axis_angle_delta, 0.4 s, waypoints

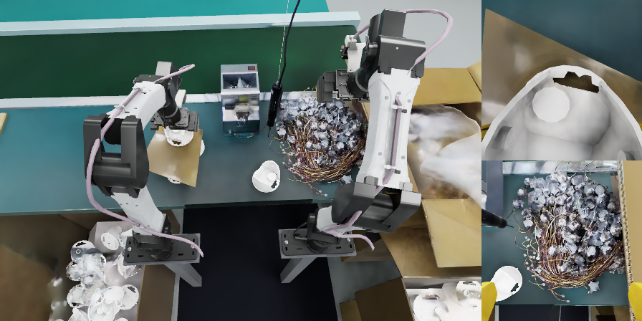R 279 -269 321, 48 0 -88, -2 -100 -1, 94. L 354 181 109, 22 -1 -98, -8 -100 -1, 83. Camera -199 -1 865, 49 -1 -87, -4 -100 -1

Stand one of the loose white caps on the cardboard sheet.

right position: 0.0 0.0 0.0; rotation: -0.22 -0.97 -0.04 0.1; gripper: 9.4
left position: 0.0 -0.1 -0.6; rotation: -0.11 -0.76 -0.64 0.3; gripper: 9.4
